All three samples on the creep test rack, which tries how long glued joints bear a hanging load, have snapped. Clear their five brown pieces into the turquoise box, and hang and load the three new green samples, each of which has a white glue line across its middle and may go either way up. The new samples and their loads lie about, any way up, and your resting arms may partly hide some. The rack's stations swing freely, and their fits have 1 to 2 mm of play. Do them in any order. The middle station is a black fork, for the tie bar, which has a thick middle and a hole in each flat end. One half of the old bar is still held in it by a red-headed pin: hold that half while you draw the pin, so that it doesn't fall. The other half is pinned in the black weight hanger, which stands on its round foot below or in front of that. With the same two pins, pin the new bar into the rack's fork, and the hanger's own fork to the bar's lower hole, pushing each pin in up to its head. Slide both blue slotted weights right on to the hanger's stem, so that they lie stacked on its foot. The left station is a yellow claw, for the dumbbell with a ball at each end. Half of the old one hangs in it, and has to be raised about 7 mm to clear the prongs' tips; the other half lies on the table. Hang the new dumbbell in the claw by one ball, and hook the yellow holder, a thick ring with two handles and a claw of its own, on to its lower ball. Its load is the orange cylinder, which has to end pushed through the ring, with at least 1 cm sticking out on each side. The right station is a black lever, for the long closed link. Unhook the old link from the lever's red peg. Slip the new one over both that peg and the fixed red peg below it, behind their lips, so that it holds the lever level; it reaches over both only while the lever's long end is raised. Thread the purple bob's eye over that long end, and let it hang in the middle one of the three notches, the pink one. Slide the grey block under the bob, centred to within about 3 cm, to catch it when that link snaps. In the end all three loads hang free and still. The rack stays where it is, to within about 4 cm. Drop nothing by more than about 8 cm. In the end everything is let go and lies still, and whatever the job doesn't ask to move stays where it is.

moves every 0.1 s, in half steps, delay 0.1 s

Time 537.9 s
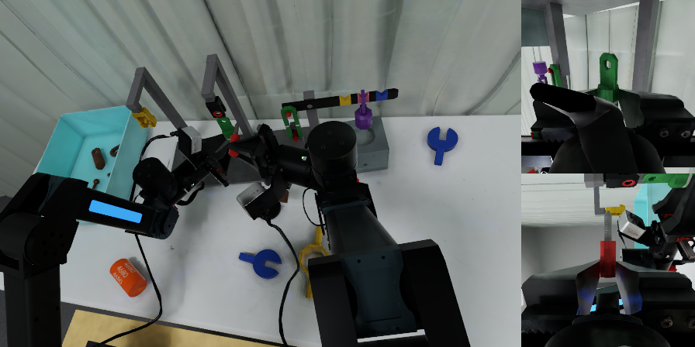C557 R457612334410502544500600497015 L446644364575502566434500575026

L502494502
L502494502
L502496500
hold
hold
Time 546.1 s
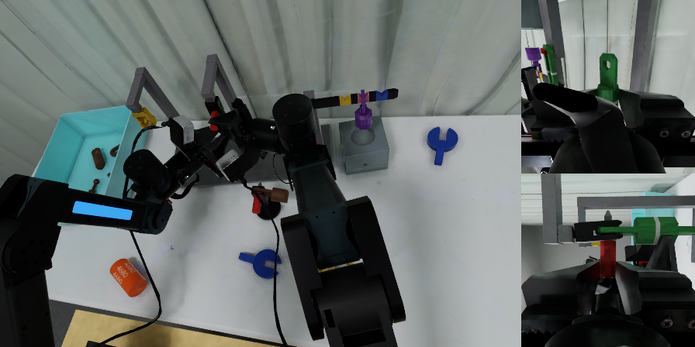C557 R443620356409500541500600499015 L446635365574500568432502574026

R506504513496508501490 L504500497
R506504513496508499490 L504500497
R506504513496508499490
R506504513496508501490 L504502497
R506504513496508501490
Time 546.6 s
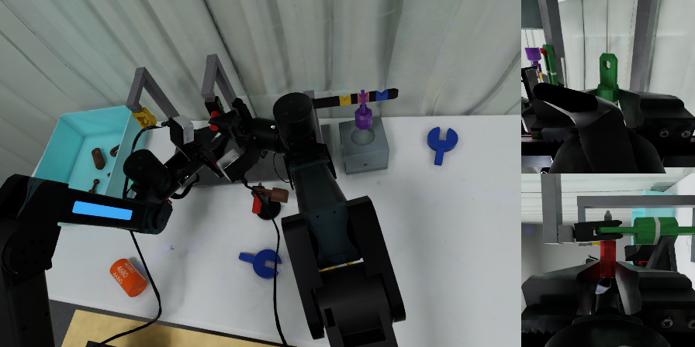C557 R443620356409500541500600499015 L445635365574500568432502574026

R506504513496508501490
R506504513496508501490
R506502513496508501490
R506504513496508501490
R506504513496508501490
R506502511496508501519
R505502509496506501519
R507502507498506500515 L500502500
R505502495 L487502510500494498490
R514502484500494500500 L485502510498492498490
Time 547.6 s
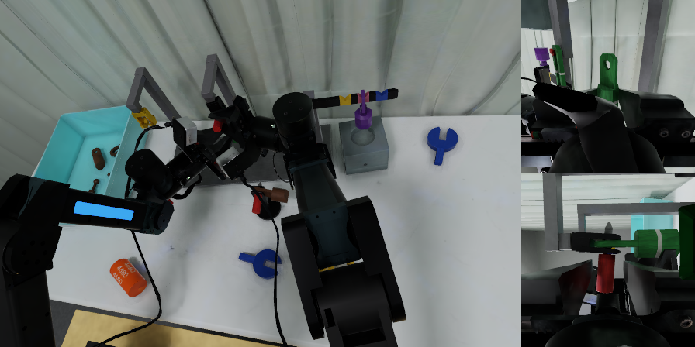C557 R444621358410501544500600498033 L448635363577500564436501577026

R521498477502492500500 L485504510498492498490
R536492468500492502500 L487502510498494498516
R550490468498494502500 L491502507498496498516
R557496465488496502500 L490502502500496500514
R559504461480498503500 L493500497
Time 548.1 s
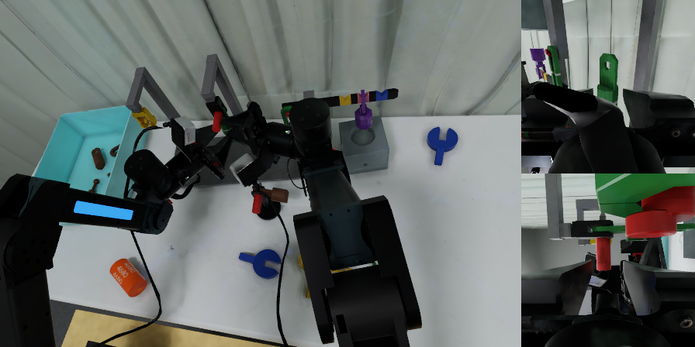C557 R451622353410501543499600496033 L446636364575500566434502575040

R556510457468498505500 L484498490
R556516455462500506500 L475492484
R556518455456500507500 L467494471502502500500
R556518455456500507500 L470496460504506501500
R554518455456500507500 L484516448503516504500
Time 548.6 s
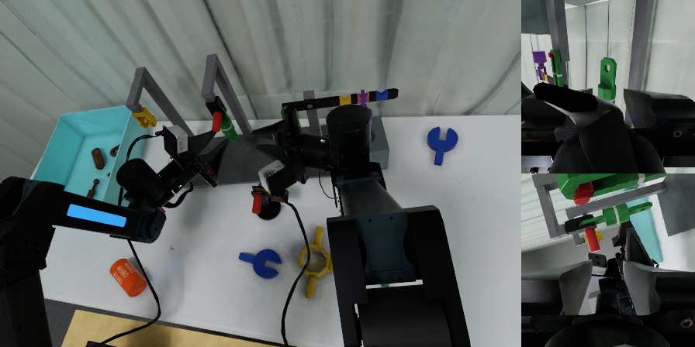C557 R465625345411510545496595471033 L441638360574502567433503574041

R552518454456500507500 L495532442501524508500
R531510467470498505500 L502522459501520506500
R527508468472498504500 L510534460499522508500
R531510465472498504500 L515544455500526510500
R531508463473496506500 L517552451498528510500
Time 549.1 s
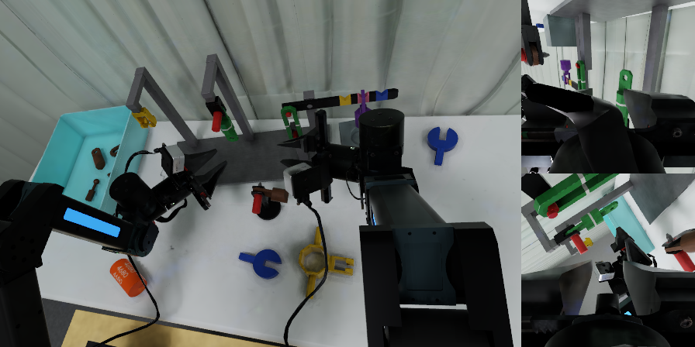C557 R475629339412520544492584446033 L440645350583506556444501583041

R533508467475498506500 L517554449496530511500
R527506468477498506500 L517554449498530510500
R524502470479496505500 L517552451498530510500
R513498478487496506500 L512530470499518506500
R507494483493496505500 L510522474501516506500
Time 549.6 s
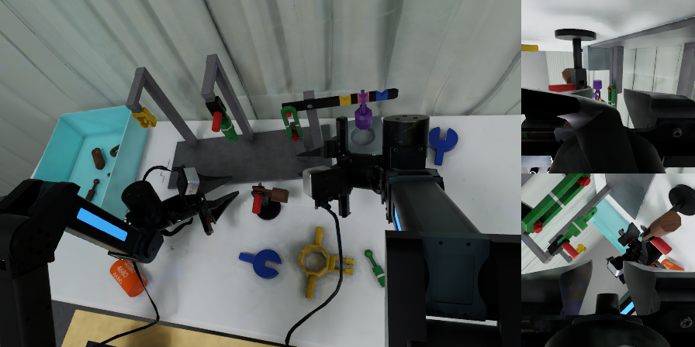C557 R483633333413527541489571431033 L443657339592515537462501593041

R502490486497496505500 L510524474501516506500
R504490485497496505500 L512528470499518506500
R504488487499496504500 L510524474499516504500
R502488488499496504500 L509518478498512502500
R500488490501496504500 L509514480498510502500
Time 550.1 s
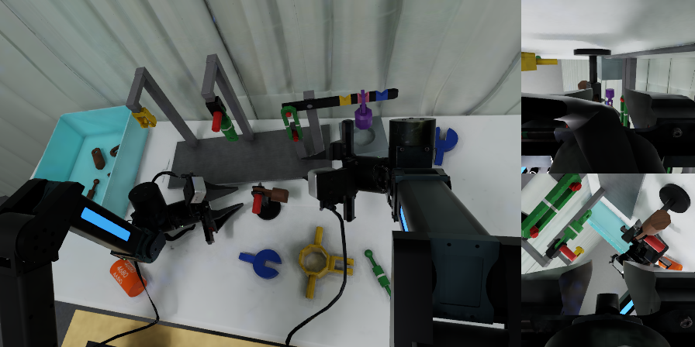C557 R485634332413528540489568428033 L445662335594519528471501596041

R499486492501496506500 L509510482500510502500
R499486492501496506500 L507510483500510502500
R497486492501494506500 L507510483500510502500
R497486492503496504500 L507512483500510502500
R497490494 L506508487500508500500
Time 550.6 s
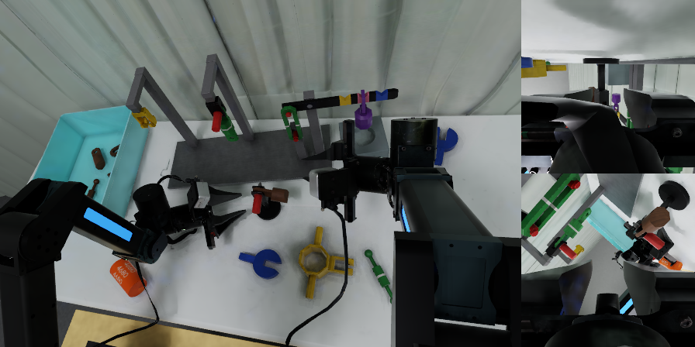C557 R485633331412527539488568427033 L446665332595521524475501597041

R499496496 L505502491500506500500
L503498493
L503498495
L503496495
L503496495
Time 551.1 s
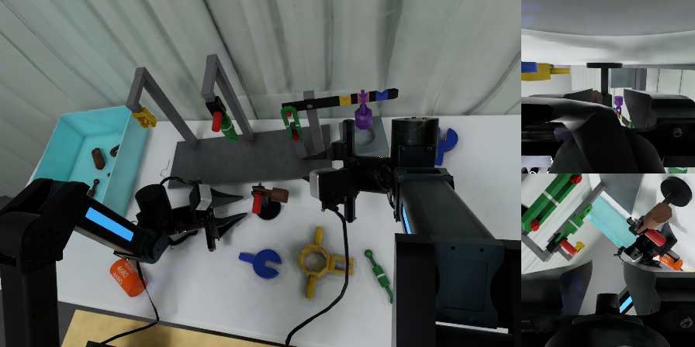C557 R484632331412526539488568428033 L446666331595522522477501597041

L503496495
L504496497
hold
hold
hold
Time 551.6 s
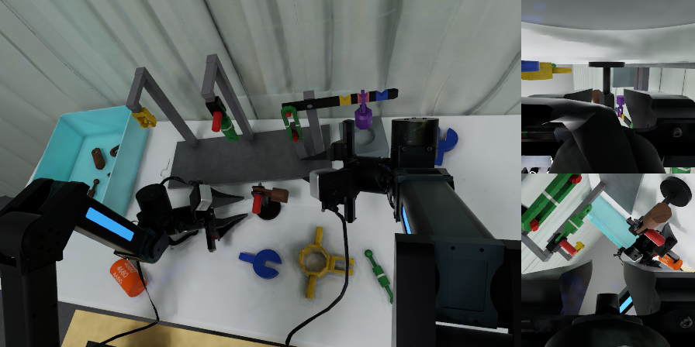C557 R484632331412526539489568428033 L446666331595522521478501598041

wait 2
L506502501
L512502502
L525506504
L531510507
L523512507
L519510507
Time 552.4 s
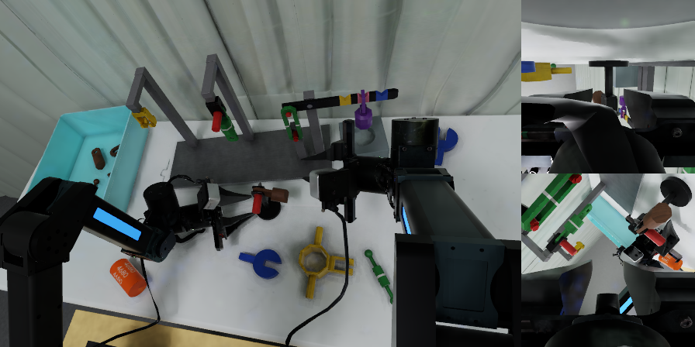C557 R484632331412526539489568428033 L451666331596521519480500598041

L518510509
L520510509
L517508507
L507508507
L507508505
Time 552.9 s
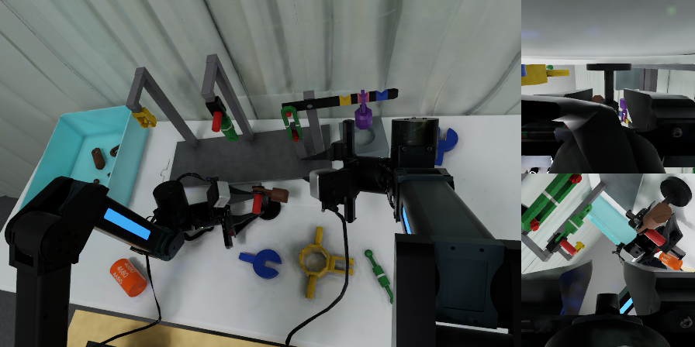C557 R484632331412526539489568428033 L456667332596521519480500598041

L509508507
L513508506
L509508507
L505508505
L503508506
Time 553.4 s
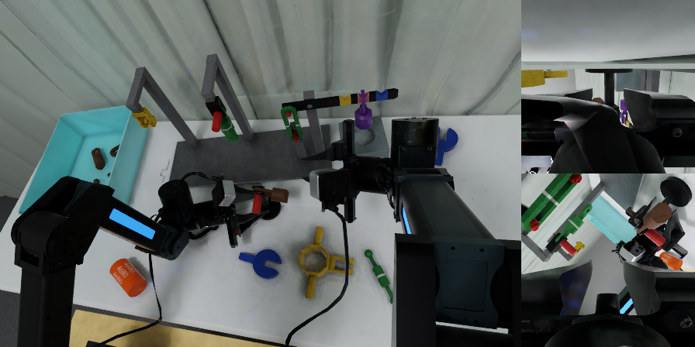C557 R484632331412526539489568428033 L458667332596521520480500598041

L501506504
L499506504500498500460
L499506504500498500460
L499506504500498500473
L498504502498498500488
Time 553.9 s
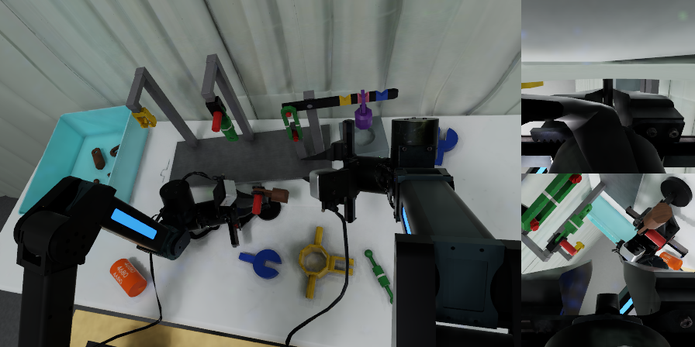C557 R484632331412526539489568428033 L459668332596521520480499598013

L498504502498498502488
L498504502498498502488
L498504502
L498504500
L498504500
L498504500
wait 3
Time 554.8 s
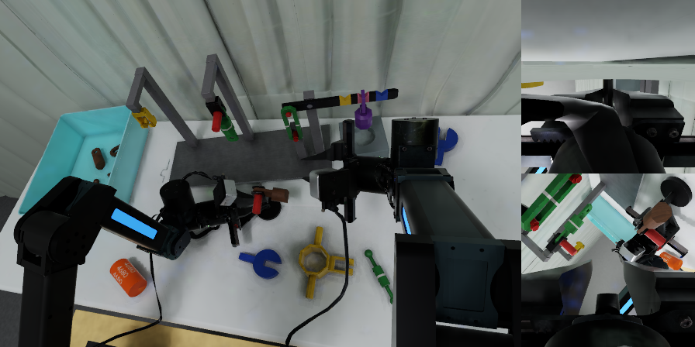C557 R484632331412526539489568428033 L459668333596521520480500598013

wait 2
L498496500
L498490500
L498480500500496500490
L496472501502494498490
L492468503504486497490
L489464506507480495490
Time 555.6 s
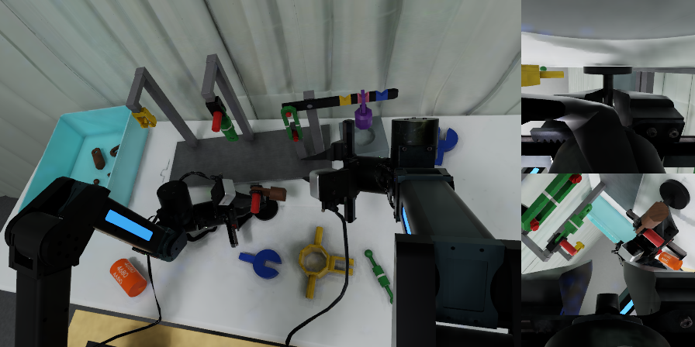C557 R484632331412526539489568428033 L457667333594525525473503596013

L487464508509472495490
L485464510511466492490
L486464512513464492490
L484462515513464492490
L484462517513462492490
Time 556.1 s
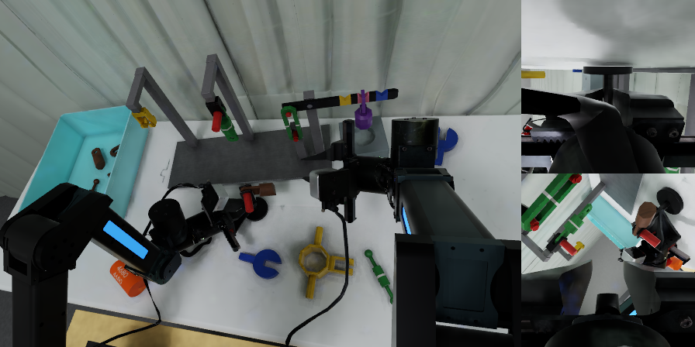C557 R484632331412526539489568428033 L451667333582528550447503585013

L484462517513462492490
L484460515513462492490
L484460515513462492490
L484460515513462492490
L484458515513462492490
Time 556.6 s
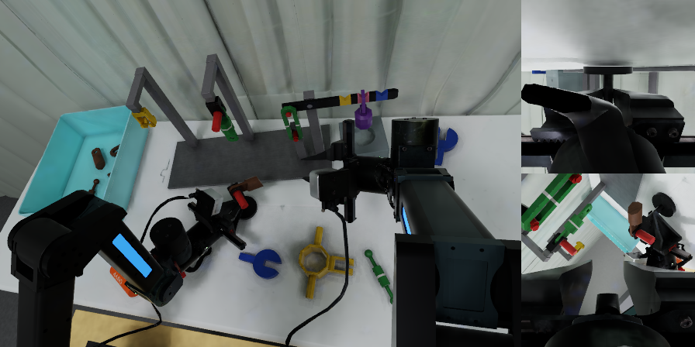C557 R484632331412526539489568428033 L443667335557529577420500559013

L482458515513462490490
L482458515513462490490
L482460515513462490490
L484460513513462492490
L484462513513462492490
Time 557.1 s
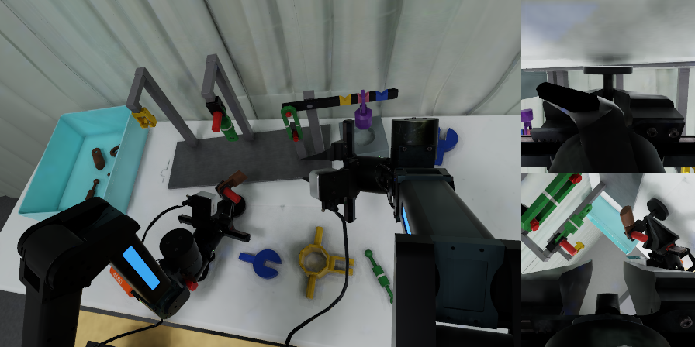C557 R484632331412526539489568428033 L436666337528527592405497530013

L484466513511460492490
L482468513511460490490
L482470513509460491490
L482470513509460491490
L481472511509462491490
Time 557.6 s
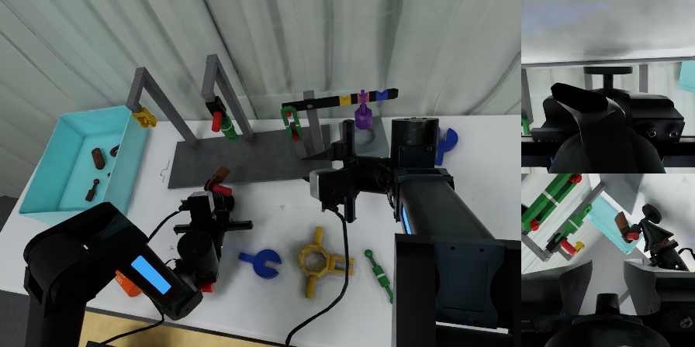C557 R484632331412526539489568428033 L430664338498525597400495500013

L483480509509466493490
L485488508509468493490
L497488509507482491490
L505496505505492491490
L509500507507496493490
